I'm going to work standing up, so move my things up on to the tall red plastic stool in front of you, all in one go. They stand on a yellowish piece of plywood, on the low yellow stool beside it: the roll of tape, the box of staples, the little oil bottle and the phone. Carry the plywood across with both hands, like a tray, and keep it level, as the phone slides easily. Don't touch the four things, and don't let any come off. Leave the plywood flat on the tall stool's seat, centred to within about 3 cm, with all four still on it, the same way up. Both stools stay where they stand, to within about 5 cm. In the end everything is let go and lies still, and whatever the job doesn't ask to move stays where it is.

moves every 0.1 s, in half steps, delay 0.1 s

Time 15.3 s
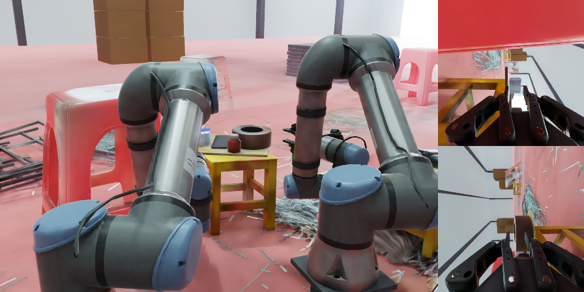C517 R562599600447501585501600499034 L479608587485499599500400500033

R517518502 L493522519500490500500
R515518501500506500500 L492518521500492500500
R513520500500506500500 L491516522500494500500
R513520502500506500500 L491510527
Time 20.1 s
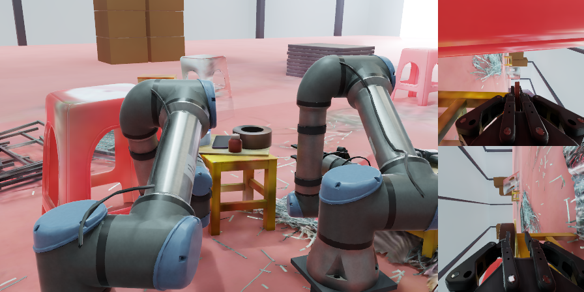C517 R569613600453501588501600499034 L474613603479500598500400500009

L516496472
L518496473
L519496471
L518494473
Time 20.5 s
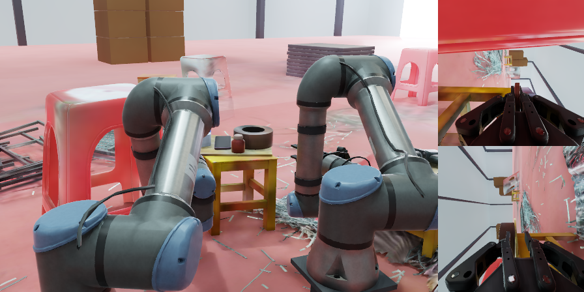C517 R569613600453501588501600499034 L477613599479500598500400500009

L517494471
L517496471
L517496471
L516496472
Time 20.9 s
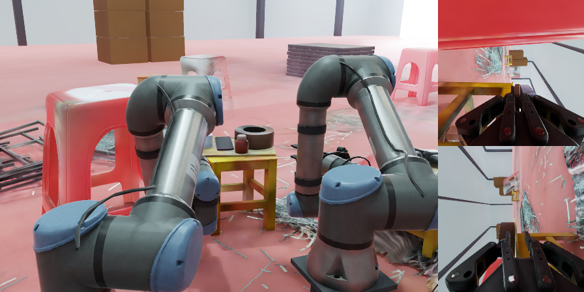C517 R569613600453501588501600499034 L480613593479500598501400500009

L516496472
L517496471
L517496471
L516496472
